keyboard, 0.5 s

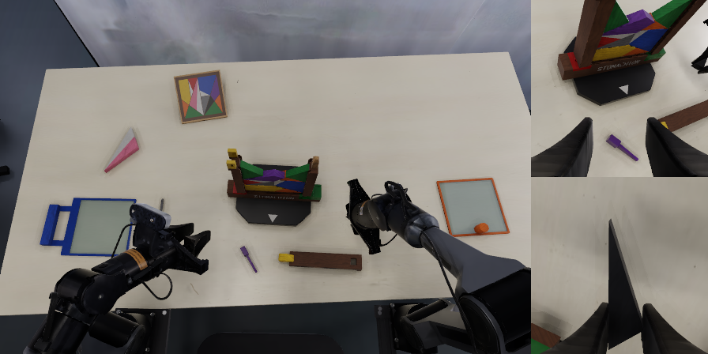R 203 849 233, -6 98 19, 26 20 -94, 20. L -138 689 162, 54 64 55, 84 -33 -44, 34. Camera 907, -1 93 37, 100 1 0

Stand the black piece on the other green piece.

R> a78 r3 s32 i12 q30 j2 x20
